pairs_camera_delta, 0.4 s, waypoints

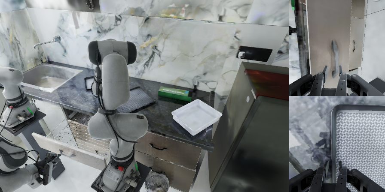R -252 86 1342, 7 77 63, 82 -40 40, 30. L -558 403 1066, 30 -6 95, -17 98 11, 32. Camera 896, -1 -80 -60

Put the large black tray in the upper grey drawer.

R: position x=+0 y=+0 z=+2 rotation rx=+0.2 ry=+0.1 rz=+0.0 grip=+1 | L: position x=-21 y=-88 z=-60 rotation rx=-16.0 ry=-3.1 rz=+5.8 grip=-1
